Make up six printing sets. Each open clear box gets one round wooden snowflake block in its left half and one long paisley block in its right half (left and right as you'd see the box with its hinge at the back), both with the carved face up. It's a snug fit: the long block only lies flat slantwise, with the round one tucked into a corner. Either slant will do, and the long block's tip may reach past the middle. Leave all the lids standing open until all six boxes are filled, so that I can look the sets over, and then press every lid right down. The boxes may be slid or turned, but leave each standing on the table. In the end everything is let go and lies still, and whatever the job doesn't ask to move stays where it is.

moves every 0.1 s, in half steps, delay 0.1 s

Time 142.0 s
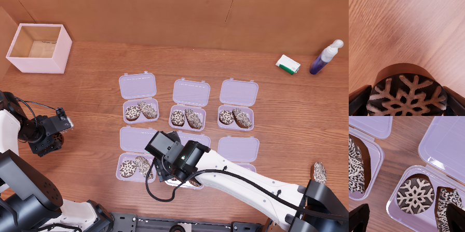C565 R499679287487597518594507533071 L402675308503599513553509416064

R596500493506514495500 L600510473499508488490
R598504491503514494500 L597512471497508488490
R572504494503508494500 L570514476495504489490
R570504494503508494500 L570516474495502489490
R579506489503510492500 L579520471493504489490
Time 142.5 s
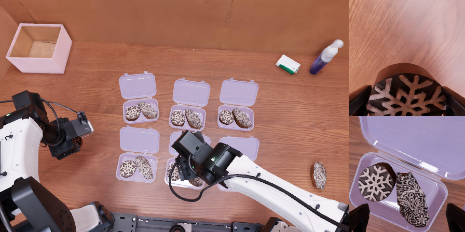C565 R515678287489597520597506525071 L418673305506599514547509412064

R593506485501512494500 L595518467493508491490
R591506484500512496500 L595516467495506491490
R591508484500510496500 L591518466493504491490
R591510482500510496500 L587518464491502493490
R589510482500508496500 L584520462489502493490
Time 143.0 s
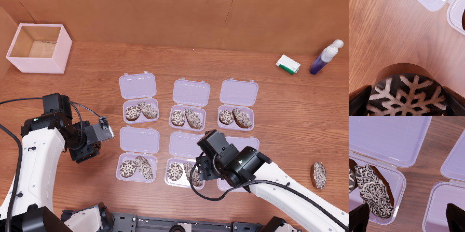C565 R531678286492597522599505516071 L435673302508599515539510408064

R588510480500508496500 L582520463489502495490
R586512480497508494500 L583520465491502495490
R584512478497506494500 L581518469492500497490
R582512481498506496500 L579518469492500497490
R582512479498506496500 L577518469492498497490
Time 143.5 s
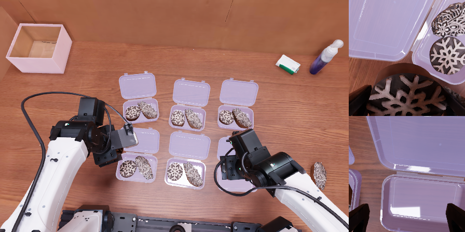C565 R549677286496597525600503505071 L454672299512598514530509405064

R580512479498504496500 L575518473492498499490
R576514477498504496500 L576516481492498499490
R550514478 L549516486492496501490
R548514478496498498500 L551516488492496501490
R558514479496502498500 L561512489494498501490
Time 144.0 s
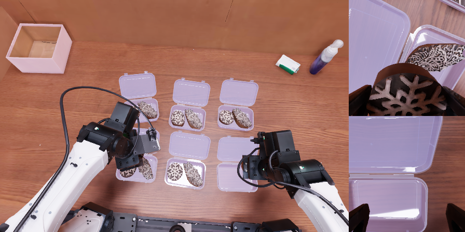C565 R565677285500596526600501496071 L470673295515598512525507403064

R544516479 L549510492
R545512487496498498500 L550506494496498500490
R556506498498500498500 L560506493496500500490
R546506499 L550508494
R548502501500500498500 L554508494496500500490
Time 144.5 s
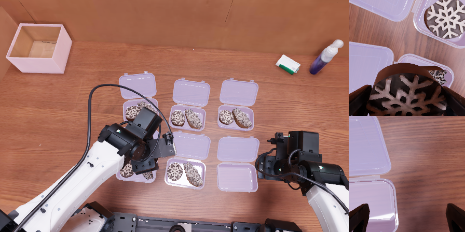C565 R578677284504597526599499489071 L482672292517598510521506402064

R561498501502502500500 L563508491496500502490
R575496502504506498500 L581506489496504500490
R579492505506504497500 L583508489496502500490
R577490505506502497500 L581508489498502500490
R579490505506502495500 L581510487498502502490
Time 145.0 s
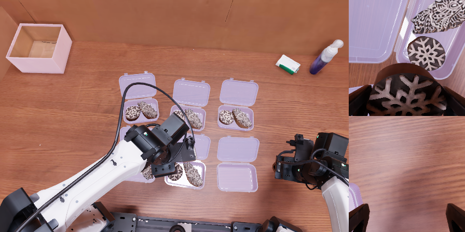C565 R592679283507597523598498481071 L498672289519598508514505401064

R579490505506502495500 L581510487498504502490
R579492505504502496500 L581512489498504502490
R579494503504504498500 L579512487496504504490
R579494503504504498500 L577514485496504504490
R577496503506504497500 L577514485496504504490
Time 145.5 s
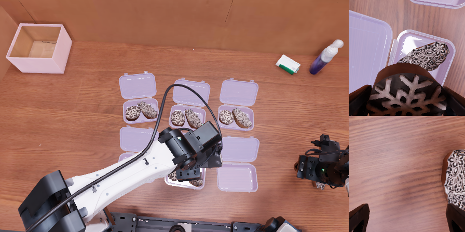C565 R610679282510597523596496473071 L516671285522597506508504400064

R577498505506504495500 L573516484497504506490
R571506504504506498500 L575516484497506506490
R567510503504506498500 L575518484497506506490
R544528497502504500500 L575520484496506504490
R521542494500502504500 L574524482496506504490
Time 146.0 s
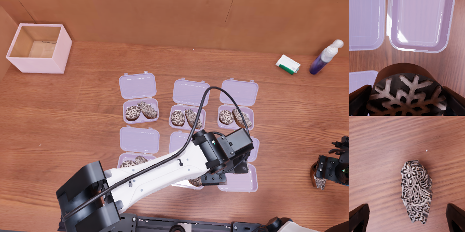C565 R626681281514596523594494467071 L533670282523597503501503400064

R504534496 L545526487497504506490
R491524493497500506500 L539530488497504506490
R485516494496502504500 L537532490495504507490
R487514495 L541534489494504505490
R487514493 L533540488494504505490
